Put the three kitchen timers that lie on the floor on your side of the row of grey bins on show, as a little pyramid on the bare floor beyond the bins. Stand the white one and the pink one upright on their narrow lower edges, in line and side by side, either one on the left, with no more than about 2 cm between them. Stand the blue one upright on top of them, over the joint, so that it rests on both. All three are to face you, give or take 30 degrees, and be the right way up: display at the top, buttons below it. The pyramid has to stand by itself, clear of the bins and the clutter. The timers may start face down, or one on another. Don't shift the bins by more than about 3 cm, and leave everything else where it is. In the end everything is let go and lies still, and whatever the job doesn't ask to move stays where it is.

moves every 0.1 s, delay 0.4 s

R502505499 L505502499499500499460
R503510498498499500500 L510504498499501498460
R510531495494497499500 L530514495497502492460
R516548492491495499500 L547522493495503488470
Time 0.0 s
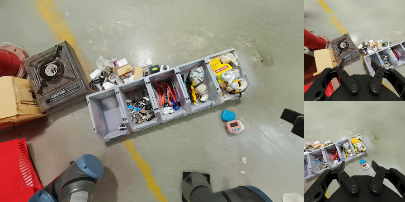C582 R573560254505588546600498493087 L390560266503587549600500495088

R522566489489494498500 L564530490493504484484
R523570487488493499500 L569532489492505484500
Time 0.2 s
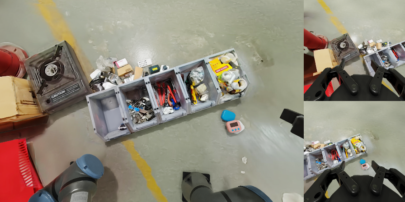C582 R574561254505589546600498493087 L391560265503587549600499495080

R523574487487492499500 L571533488491505483500
R524574487487492499500 L571533488491505483500
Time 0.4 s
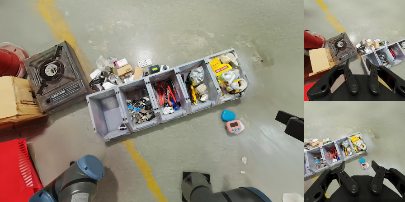C582 R577570252505591541600497496087 L399564264511588546599491493047

R524574487488492499500 L571533488491504483500
R524574487488493500500 L572533488491505483500
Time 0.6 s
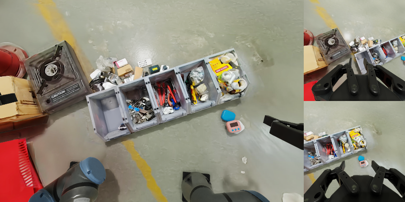C582 R581583250504594534600495501087 L412570262521589541598481491042

R524573487488493501500 L571532488490505483500
R524573487487493501500 L571532488490505483500
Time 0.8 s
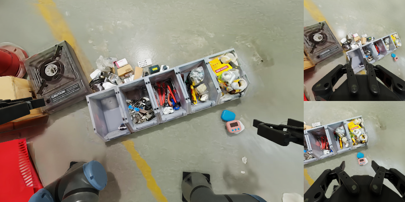C582 R584593248503596528600495505087 L422575261530588537596472489042

R522569487488492500500 L571532488490505484500
R520565488489493500500 L571533488490505484500
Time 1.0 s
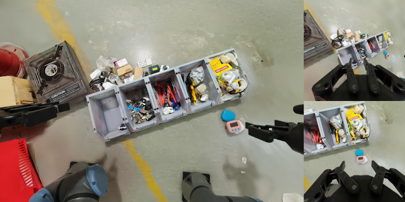C582 R590610245502598519599496511087 L439582258543586529590459489042

R514544492493495500500 L571533488489505484500
R509527495495497501500 L571533488489505484500
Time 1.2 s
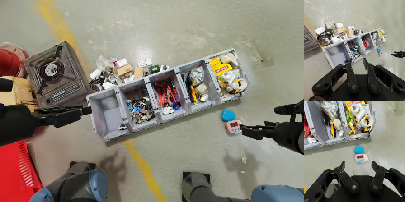C582 R593620243501599513599497515087 L448587256551583524586451488042

R503509498 L570532488489506484500
R502504499 L569531488489506485500
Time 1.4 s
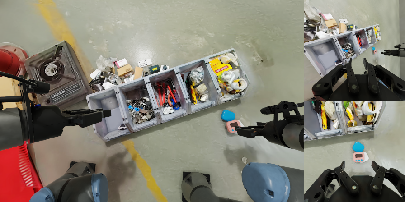C582 R597633241501600505598498520087 L462593254560578517580441489042

L555525490491505488500
L542519492493503491500
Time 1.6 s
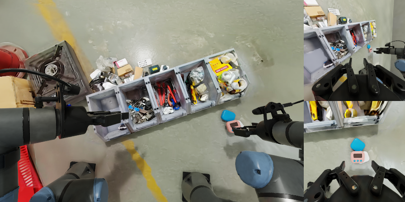C582 R600641240500600501597499523087 L475599252568573510573433491042

L520509496497502496500
L509504498
